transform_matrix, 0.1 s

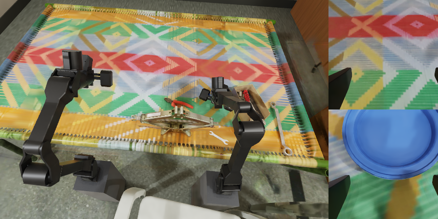R 456 -293 41, 54 -22 -81, -38 -93 0, 86. L 348 298 300, 78 1 -62, 0 -100 -1, 86. Camera -160 -27 885, 53 3 -85, 9 -100 2
right matrix: 0.754 -0.376 0.538 0.456 -0.308 -0.926 -0.216 -0.293 0.580 -0.003 -0.815 0.041; gripper: 0.086
left matrix: 0.622 0.003 0.783 0.348 -0.004 -1.000 0.007 0.298 0.783 -0.008 -0.622 0.300; gripper: 0.086

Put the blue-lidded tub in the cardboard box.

right matrix: 0.754 -0.364 0.547 0.471 -0.292 -0.931 -0.217 -0.298 0.588 0.004 -0.809 0.024
left matrix: 0.621 0.003 0.783 0.348 -0.004 -1.000 0.008 0.298 0.783 -0.008 -0.621 0.300
